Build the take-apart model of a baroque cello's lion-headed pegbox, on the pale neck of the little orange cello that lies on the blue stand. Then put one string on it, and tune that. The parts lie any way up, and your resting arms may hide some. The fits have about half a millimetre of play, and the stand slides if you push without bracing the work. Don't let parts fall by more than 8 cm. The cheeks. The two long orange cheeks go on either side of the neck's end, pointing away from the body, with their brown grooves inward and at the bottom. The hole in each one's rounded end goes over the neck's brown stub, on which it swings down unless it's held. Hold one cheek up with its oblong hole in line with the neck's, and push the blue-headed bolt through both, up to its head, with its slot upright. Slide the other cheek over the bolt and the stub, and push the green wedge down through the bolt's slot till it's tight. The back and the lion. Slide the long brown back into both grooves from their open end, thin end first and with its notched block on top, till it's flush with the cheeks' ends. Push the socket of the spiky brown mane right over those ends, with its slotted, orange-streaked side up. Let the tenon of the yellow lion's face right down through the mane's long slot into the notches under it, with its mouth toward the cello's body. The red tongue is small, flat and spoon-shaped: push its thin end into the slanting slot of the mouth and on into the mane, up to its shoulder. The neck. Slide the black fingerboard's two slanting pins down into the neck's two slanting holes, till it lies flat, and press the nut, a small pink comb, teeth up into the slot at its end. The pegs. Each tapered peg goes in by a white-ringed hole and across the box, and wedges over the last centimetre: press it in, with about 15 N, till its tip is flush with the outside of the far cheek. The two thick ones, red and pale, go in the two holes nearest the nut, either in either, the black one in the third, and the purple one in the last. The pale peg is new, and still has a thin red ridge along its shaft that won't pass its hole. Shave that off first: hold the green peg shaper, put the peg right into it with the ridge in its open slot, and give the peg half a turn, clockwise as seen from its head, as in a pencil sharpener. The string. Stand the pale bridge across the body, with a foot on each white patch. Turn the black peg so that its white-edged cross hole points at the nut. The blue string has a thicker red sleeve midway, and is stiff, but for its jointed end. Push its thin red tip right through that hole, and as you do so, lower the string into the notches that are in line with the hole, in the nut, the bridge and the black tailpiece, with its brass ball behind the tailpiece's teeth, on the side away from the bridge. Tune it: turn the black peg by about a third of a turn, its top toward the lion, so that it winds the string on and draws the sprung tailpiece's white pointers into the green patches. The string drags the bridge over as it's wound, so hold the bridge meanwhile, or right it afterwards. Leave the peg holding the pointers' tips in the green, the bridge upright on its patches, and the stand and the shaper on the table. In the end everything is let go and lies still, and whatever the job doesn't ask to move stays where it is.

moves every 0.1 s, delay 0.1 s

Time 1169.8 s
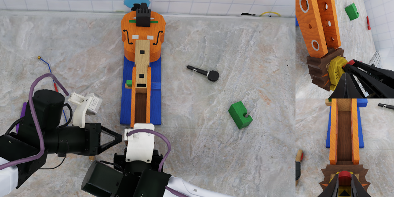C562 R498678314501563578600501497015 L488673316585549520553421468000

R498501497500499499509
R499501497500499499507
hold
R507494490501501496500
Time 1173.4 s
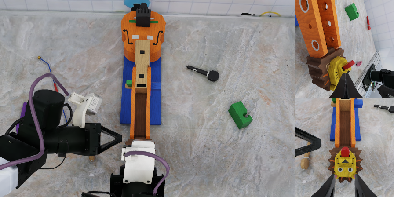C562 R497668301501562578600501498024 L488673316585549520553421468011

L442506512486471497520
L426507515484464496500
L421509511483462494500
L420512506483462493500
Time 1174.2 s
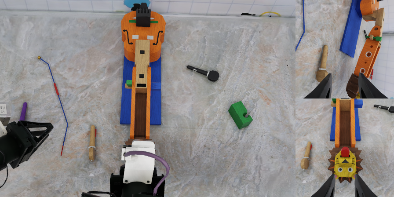C562 R497668301501562578600501498024 L438678322554551567545415528031

L428516485490465485500
L430517483492464484500
L433517481494464484500
L434517480497463484500
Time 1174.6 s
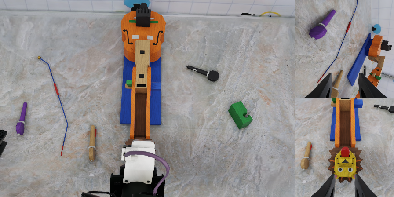C562 R497668301501562578600501498023 L409684316524553581513415552031

L436517479499462484500
L436517479501462484500
L440518479502462485500
L442519478503462487500
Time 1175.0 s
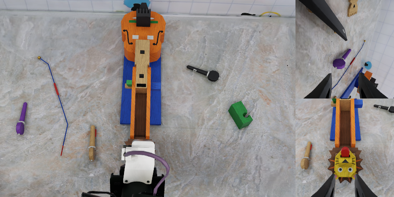C562 R497668301501562578600501498023 L392690309501554584481417553031

L453519480503467489500
L460517481503471491500
L472513486502479494500
L481511489501485495500
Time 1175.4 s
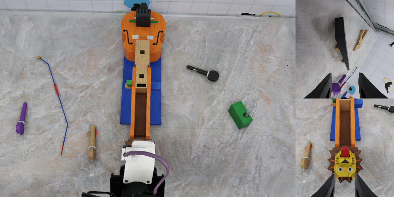C562 R497669301501562578600501498023 L382697303482555582458421544031

L487506494501491497500
L490504496501494498500
L493503497501495499500
L494503497501496500500
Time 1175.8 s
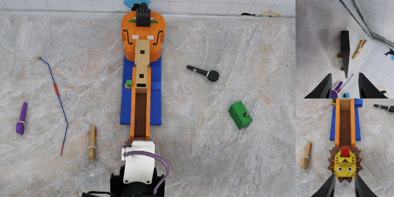C562 R497669301501563578600501498023 L380698302479554581454421541031

L495503497500496500500
L494501498500497500500
L495501498
L496501499
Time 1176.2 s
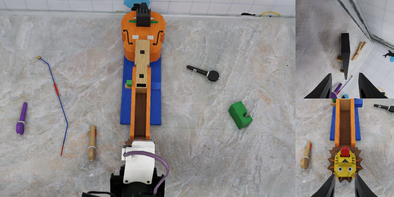C562 R497669301501563578600501498023 L379699302477554581453421540031

L498500499
hold
hold
hold
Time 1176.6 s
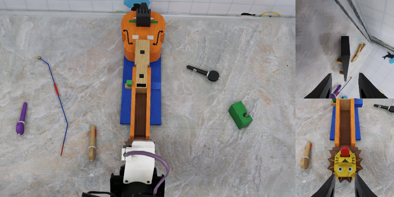C562 R497669301501563578600501498023 L379699301477554581452421539031

hold
L493500511501499502500
L486501521502497503500
L486506527502498502500
L489507529
L490504523502499503500
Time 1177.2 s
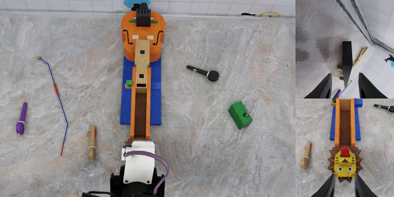C562 R497669301501563578600501498023 L377704307478556580450423540031

L492501519502500503500
L494502514501500502500
L497503513500501501500
L497500511
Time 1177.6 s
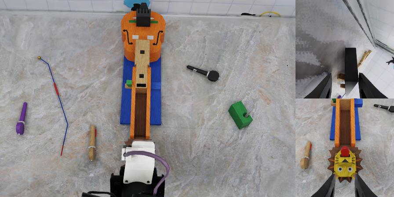C562 R497669301501563578600501498023 L376707311478556579449424540031

L497498509
L498498506
L498498506
L498498505
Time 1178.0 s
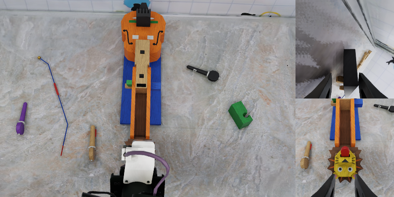C562 R497669301501563578600501498023 L376707311477556580450423540031

L498498505
L499498505
L499498503
L499499502
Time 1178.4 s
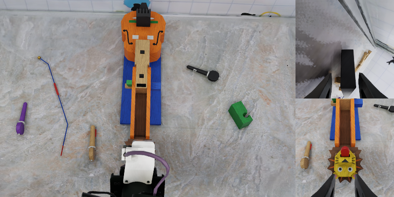C562 R497669301501563578600501498023 L376706313478556580451423540031

hold
hold
hold
hold
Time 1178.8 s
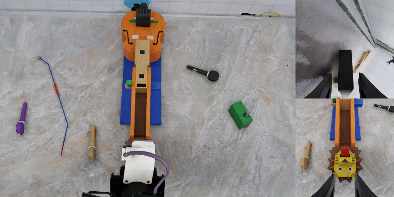C562 R497669301501563578600501498023 L376706313478556580451423540031

L499499499501500500469
L499499498501499500469
L499499499501499500488
L500499500501500500489
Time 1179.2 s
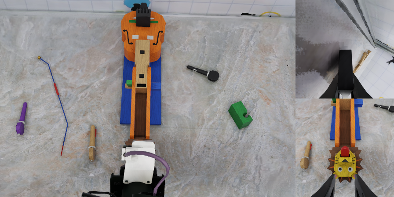C562 R497669301501563578600501498023 L376706313478556580450423540012

L505492496498500497489
L509485493496500494490
L504471496498500497490
L498461500502500502490
L500476500
